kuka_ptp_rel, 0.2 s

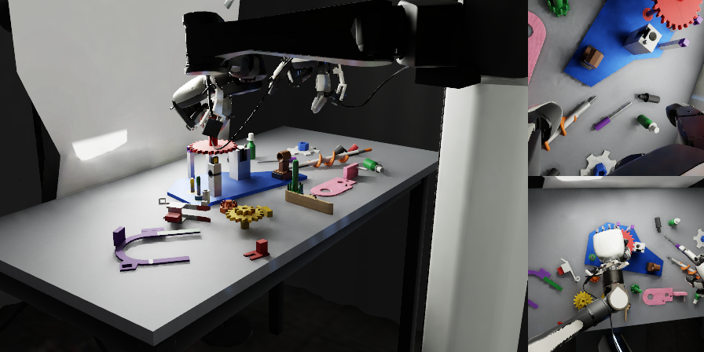R joints -21 -38 45 14 19 -80, 446 -150 200, 22 31 -92, 85 39 34, 98, tips -6 -134 79, -5 -8 88, -23 -74 14, -41 -74 7, -58 -73 -5. L joints 16 -75 58 80 64 -56, 511 71 158, 25 -60 -76, 92 39 -1, 19, tips 14 -93 76, 13 -48 77, 18 -72 14, 35 -73 4, 53 -71 -3. Camera -527 1046 492, 64 -71 -31, -74 -67 0

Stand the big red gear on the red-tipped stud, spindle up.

L: PTP_REL {A1 1.68, A2 -0.24, A3 0.72, A4 1.13, A5 -0.67, A6 -1.52}
L: GRIP(0.0)
